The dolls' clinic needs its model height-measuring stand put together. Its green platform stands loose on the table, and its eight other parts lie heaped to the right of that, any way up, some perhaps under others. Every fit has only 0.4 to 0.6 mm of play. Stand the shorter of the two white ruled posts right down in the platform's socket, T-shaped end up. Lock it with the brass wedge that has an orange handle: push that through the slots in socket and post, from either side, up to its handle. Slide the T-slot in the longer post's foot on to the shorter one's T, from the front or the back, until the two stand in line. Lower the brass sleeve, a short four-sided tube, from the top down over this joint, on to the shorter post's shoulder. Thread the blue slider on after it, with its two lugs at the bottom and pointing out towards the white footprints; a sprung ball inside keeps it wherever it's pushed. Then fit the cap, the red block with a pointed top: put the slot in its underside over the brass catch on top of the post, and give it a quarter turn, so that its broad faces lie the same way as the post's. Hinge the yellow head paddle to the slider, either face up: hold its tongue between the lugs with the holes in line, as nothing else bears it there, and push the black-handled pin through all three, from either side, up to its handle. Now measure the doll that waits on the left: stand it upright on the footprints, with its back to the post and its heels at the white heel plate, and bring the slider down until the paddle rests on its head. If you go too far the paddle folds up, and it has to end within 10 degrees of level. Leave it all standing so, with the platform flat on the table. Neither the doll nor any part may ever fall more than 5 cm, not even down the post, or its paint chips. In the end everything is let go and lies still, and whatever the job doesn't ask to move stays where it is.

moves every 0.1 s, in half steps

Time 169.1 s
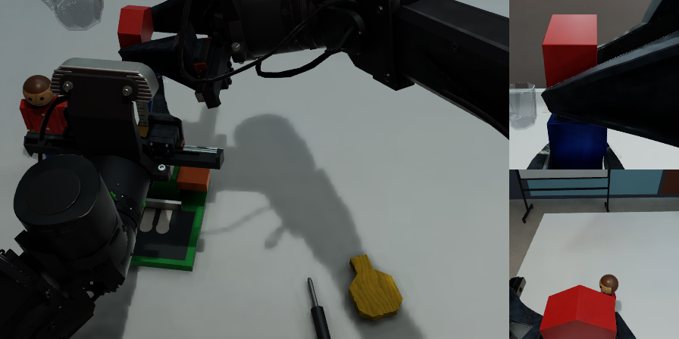C550 R470598370404527513513499599038 L474609372510494599599501490030

hold
hold
L502500500500500500519
L500500500500500500519
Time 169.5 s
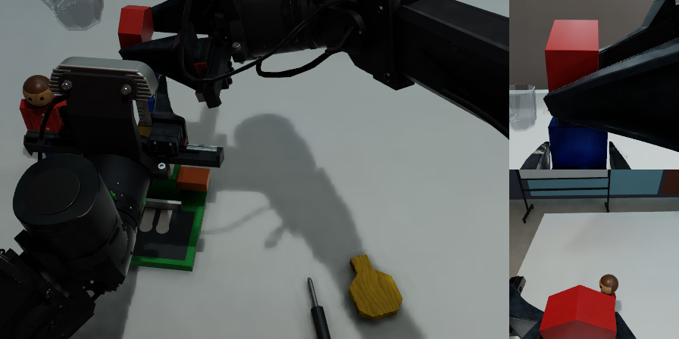C550 R470598370404527513513499599038 L474608372510493599599500490041

L500504500500500500512
L500508500
L502508500
L502508500
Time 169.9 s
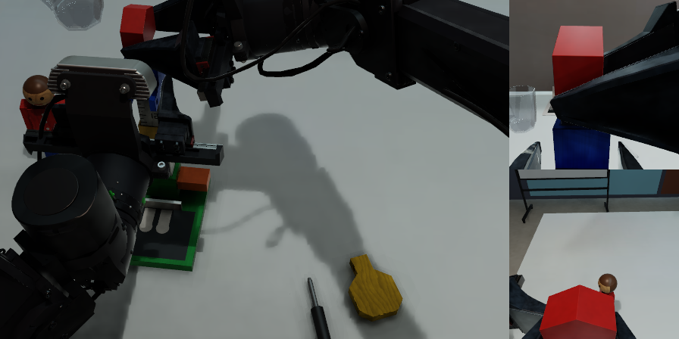C550 R470598370404527513513499599038 L474608372510492599600500490048

L500508500
L499508480
L496510462
L491502450500508502500
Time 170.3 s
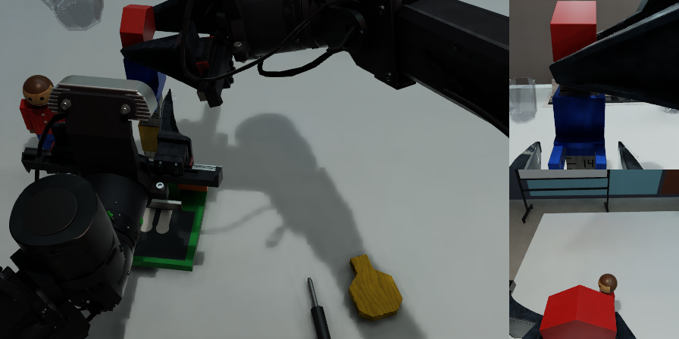C550 R470598370404527513513499599038 L473611367511495599599501489048

L481494451504516504500
L470494468505536510500
L463494482503554516500
L459494493499570516500
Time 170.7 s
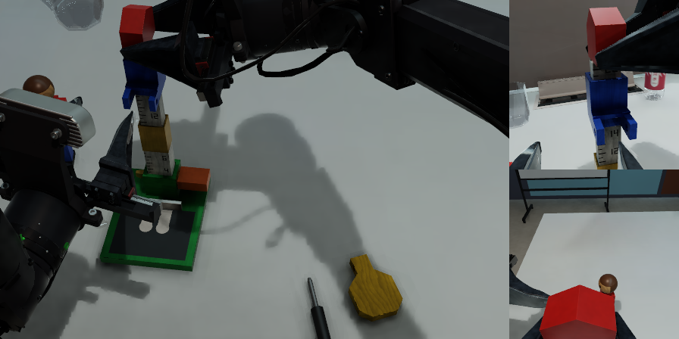C550 R470598370404527513513499599038 L465610362534495594594507467048

L466504494493578516500
L470510498487582513500
L472512500485584509500
L480510499484576503500
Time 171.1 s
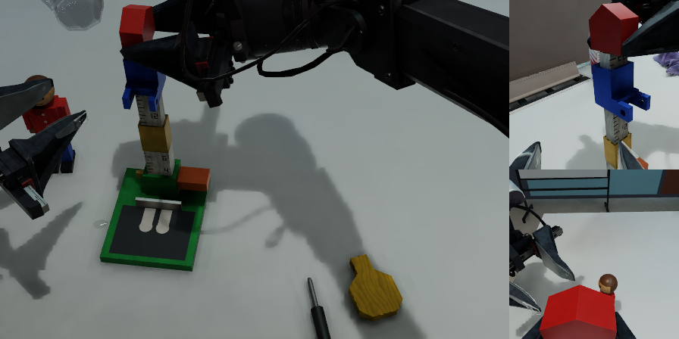C550 R470598370404527513513499599038 L456610365573504568567509427048

L488512499484568499500
L500510498486550497500
L506506500490538497500
L506504498494520496500
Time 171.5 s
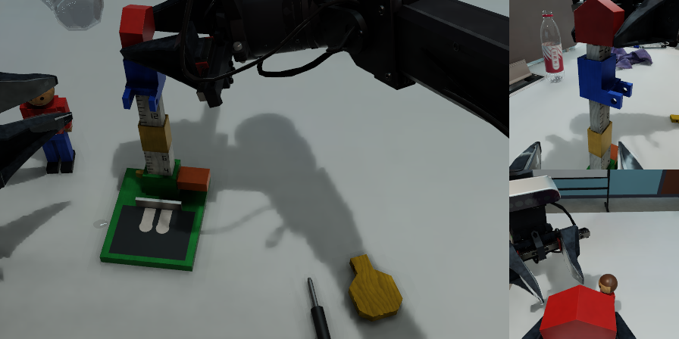C550 R470598370404527513513499599038 L456611366590506543543502410048

L504502496496510498500
hold
hold
hold
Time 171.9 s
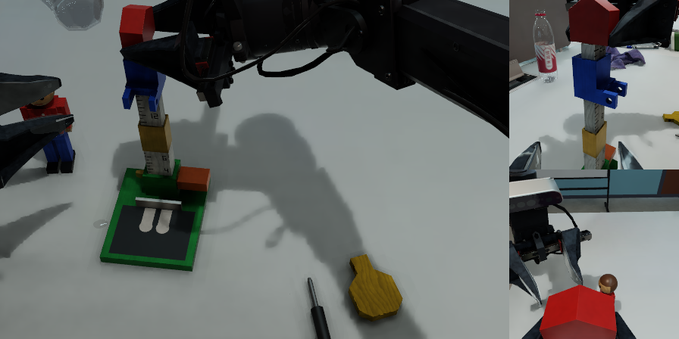C550 R470598370404527513513499599038 L456612365591506541541501409048

hold
R504502500
R506504502498498498490
R506504504498502498490
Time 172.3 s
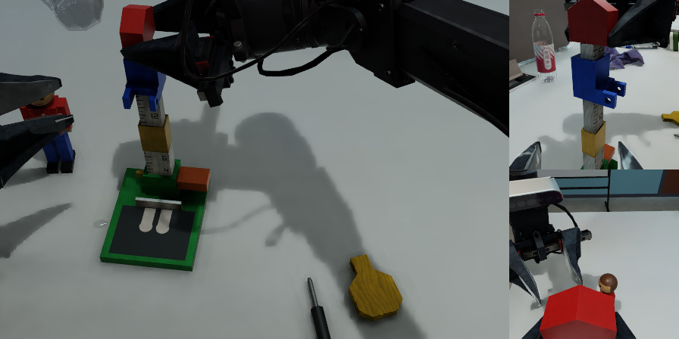C550 R470598370405527513513499599038 L456612365591506541541501409048

R504504502498508498490
R504504502498514500490
R504502504498520500490
R504502506498522500490
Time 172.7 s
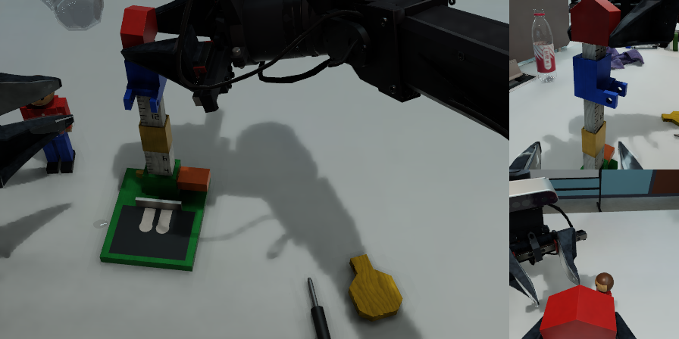C550 R470598370406526519520498598038 L456612365591506541541501409048

R502502504498520498490
R504502504496522500490
R504502504496526500490
R504502506496534500490
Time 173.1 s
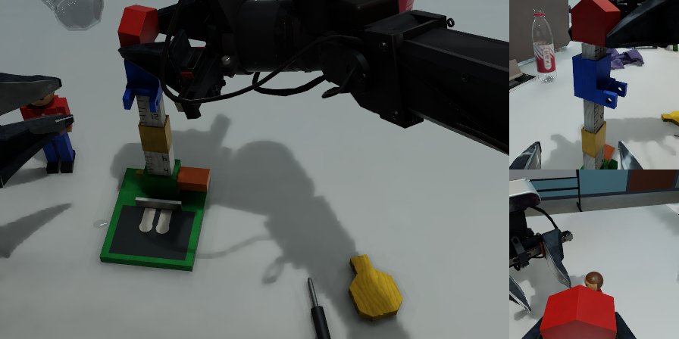C550 R470598371409527533533498594038 L456612365591506541541501409048

R504502506496538500490
R504502506496540500490
R506502506496542502490
R506502506496542502490
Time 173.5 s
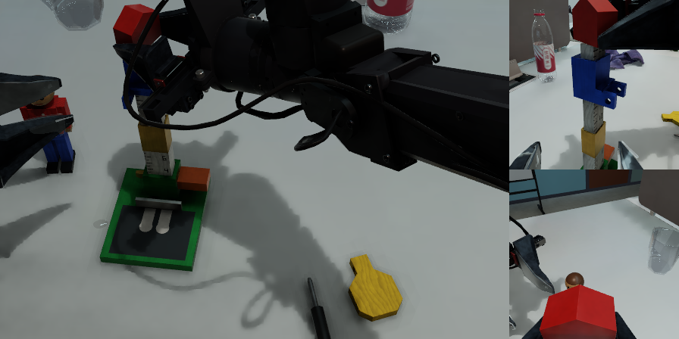C550 R470598372420527554556498583038 L456612365591506541541501409048

R508502505496540502490
R508502503496540502490
R508502503496540502490
R508502501498540502490
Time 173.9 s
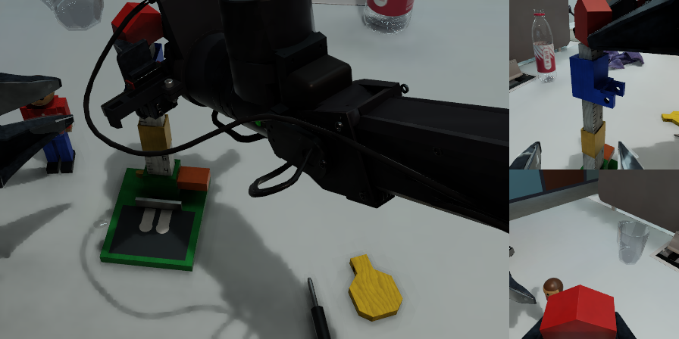C550 R471598373436527572575498566038 L456612365591506541541501409048

R508502501498540502490
R508502501496540502490
R508502501496540504490
R508502503496540504490
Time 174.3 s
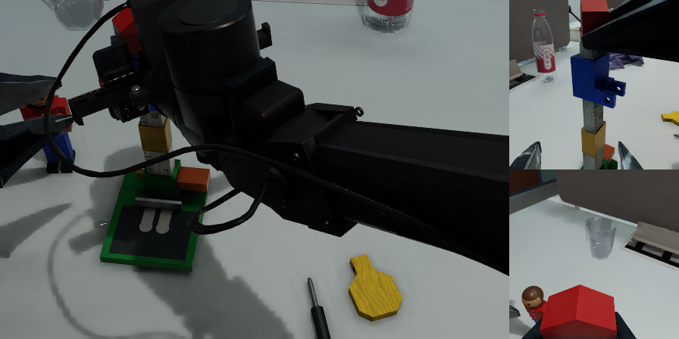C550 R471598373457527586589498545038 L456612365591506541541501409048

R508502503498540502490
R508502503498540502490
R508502501498540504490
R508502501498540504490
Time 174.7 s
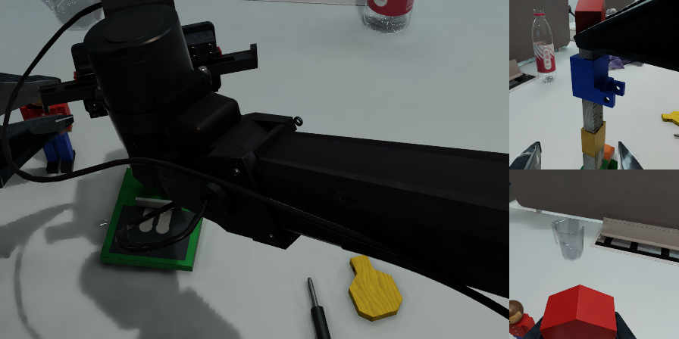C550 R472598373480527594598498521038 L456612365591506541541501409048

R508502501498538502490
R508502501498538502490
R508502501498538504490
R508502499498534504490
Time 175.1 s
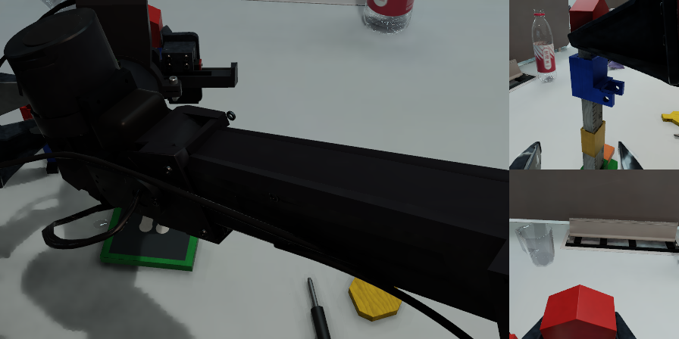C550 R473598374504527596600498497038 L456612365591506541541501409048

R508502499498530504490
R506502500498518502490
R504502500500508502490
R504502502
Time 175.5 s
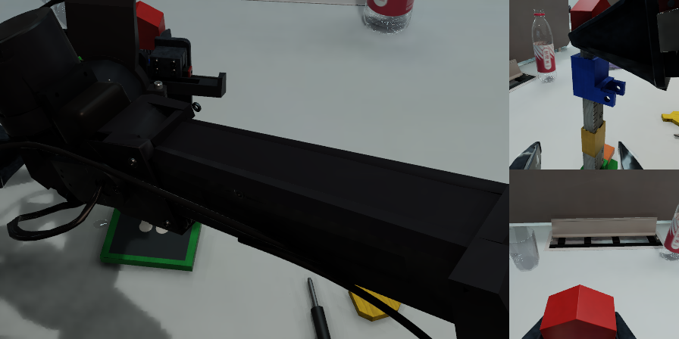C550 R474598374514527595599498486038 L456612365591506541541501409048

hold
hold
hold
R500502502500500502515
R500502502500500502515
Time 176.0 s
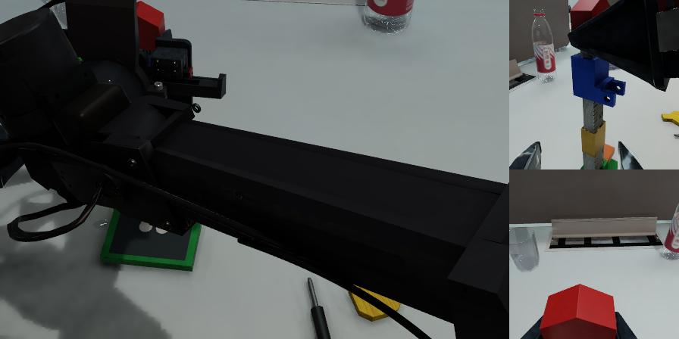C550 R474599374514527595599498486045 L456612365591506541541501409048

R500500500500500502513
R498492500
R496490498
R496490500
R496490500
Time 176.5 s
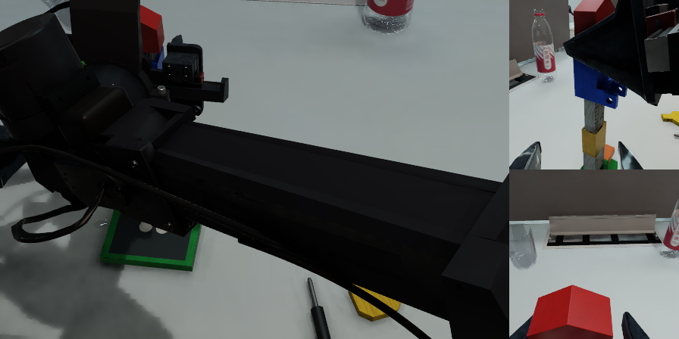C550 R474600374514528595599498486052 L456612365591506541541501409048

R498490500
R498492500
R500494500
R500494500
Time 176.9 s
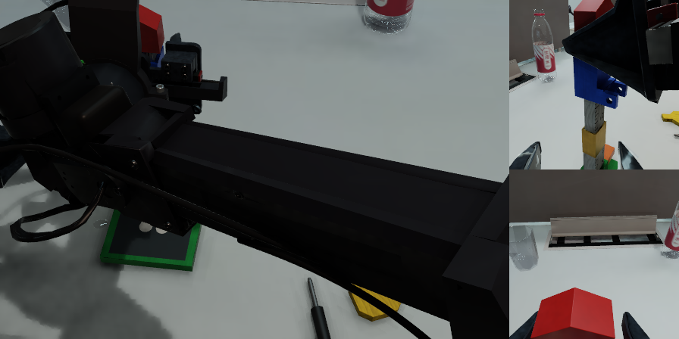C550 R474599374514527595599499486052 L456612365591506541541501409048

hold
hold
hold
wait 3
R499496482
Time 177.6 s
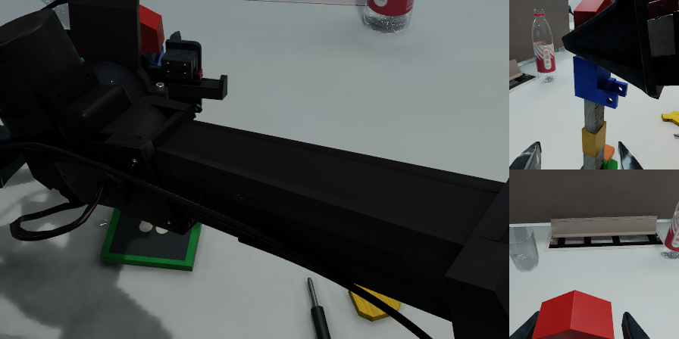C550 R474598374514527595599500486052 L456612365591506541541501409048

R496492464
R500496446494498494500
R510504439489498491500
R544526437472492478500
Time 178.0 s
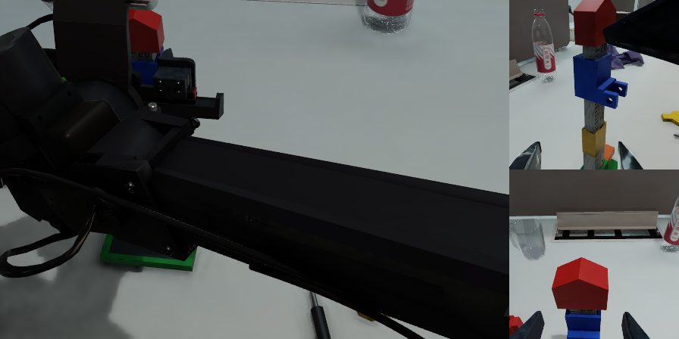C550 R474597363511532594599497490052 L456612365591506541541501409048

R570544437458488467500
R591562446441482462500
R601576455431480460500
R608586465424482467500
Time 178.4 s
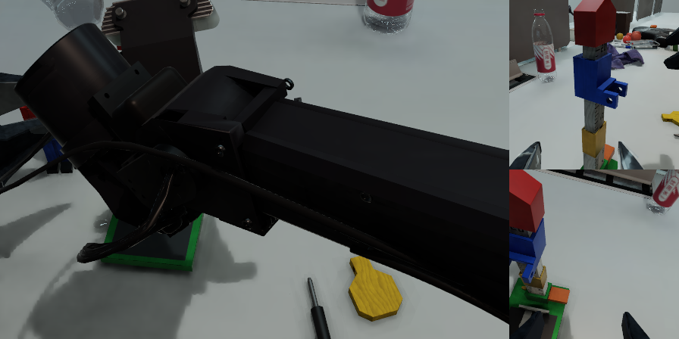C550 R489606355510561579597477505052 L456612365591506541541501409048

R606590469422482473500
R602592471421484485500
R600588473421486493500
R594592474424490501500
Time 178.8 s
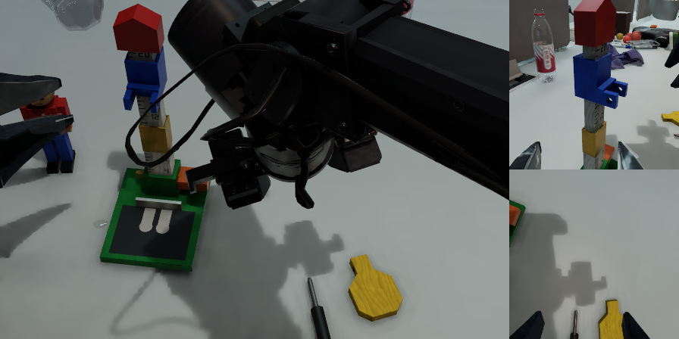C550 R509621351510590542595479523052 L456612365591506541541501409048

R591602474424492507500
R574604473435494510500
R558594474447496511500
R537574478462496508500
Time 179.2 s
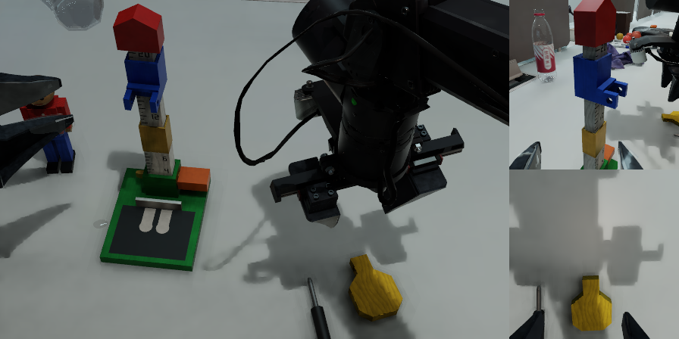C550 R523638350502600508596495528052 L456612365591506541541501409048

R525560478472496506500
R511536481484496501500
R505520486490496501500
R501512490494496498500
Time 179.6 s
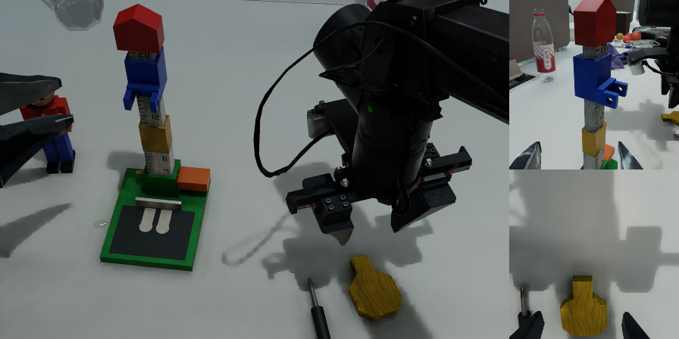C550 R525642348501600502596499529052 L456612365591506541541501409048

R503512490494498498500
R503512490494498498500
R505512490494498498500
R503512490494498498500
R504508494
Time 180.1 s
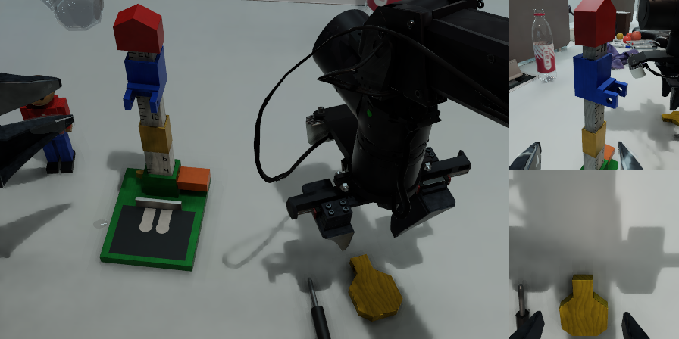C550 R525643347501600500595499530052 L456612365591506541541501409048

R502504496
hold
hold
hold
R500518496500500498483
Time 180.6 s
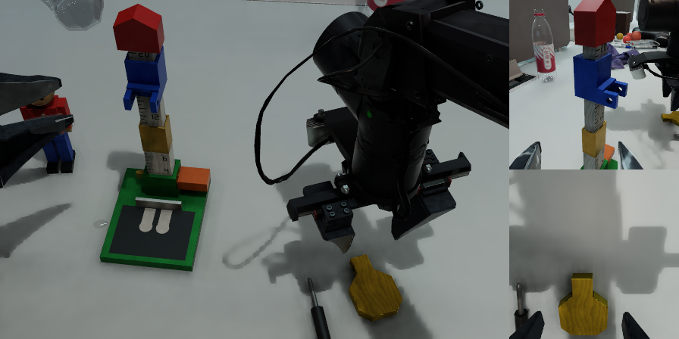C550 R526644347501600499595499530048 L456612365591506541541501409048

R500538494498502498483
R498548498500502500491
R496548504
R496536506
